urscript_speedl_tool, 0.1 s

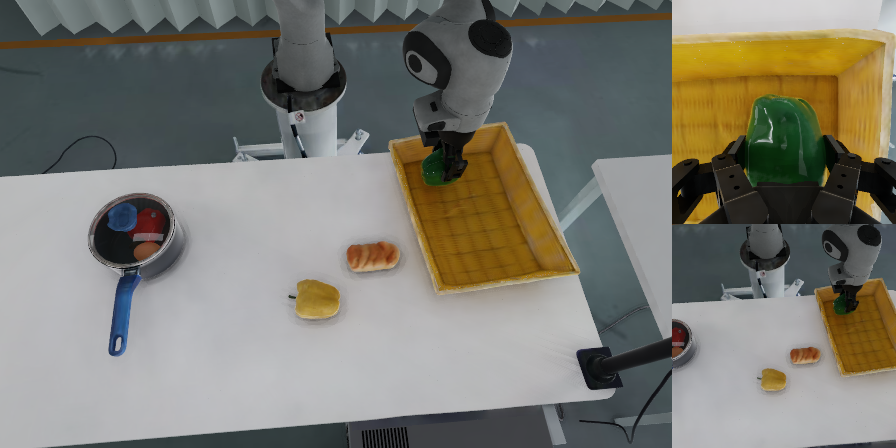R 231 784 555, -1 100 1, -16 -1 99, 64. Camera 882, 0 89 46, 100 0 0

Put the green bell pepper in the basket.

speedl(in_tool([-0.002, 0.001, 0.050, 0.00, 0.00, 0.00]), a=5)
rq_move(182)
